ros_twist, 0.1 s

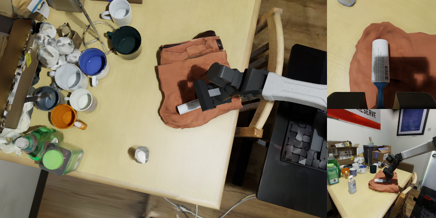R 454 -8 85, 44 30 -85, 53 -84 -2, 8. Camera 577 186 1150, 3 -11 -99, -97 -25 0

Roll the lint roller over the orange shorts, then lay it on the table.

twist: {linear: {x: -0.005, y: -0.100, z: 0.004}, angular: {x: -0.01, y: 0.00, z: -0.22}}
gripper: {position: 0.000}
